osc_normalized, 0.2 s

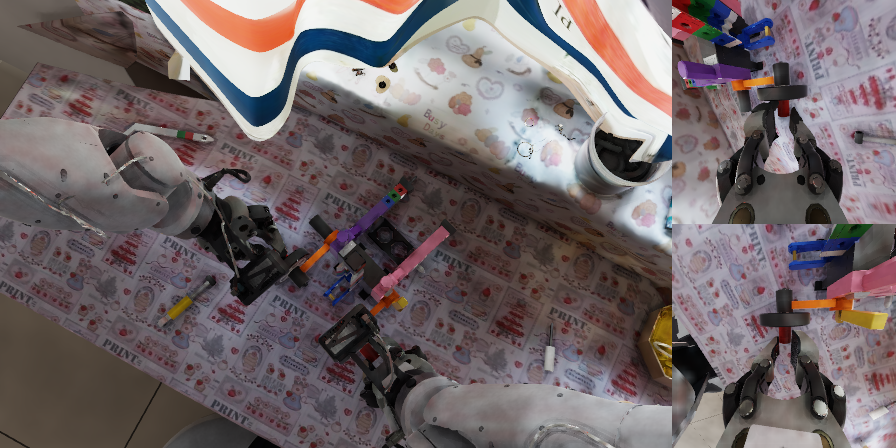R 267 26 41, 17 46 -87, 93 -37 -1, 15. L 335 220 38, 13 -58 -80, -83 38 -41, 14. Camera 202 52 1030, 20 11 -97, 46 -89 0

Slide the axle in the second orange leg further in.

[-0.004, -0.020, -0.004, 0.001, -0.008, -0.020, 1.00, 0.013, -0.025, -0.008, -0.005, -0.010, -0.015, 1.00]
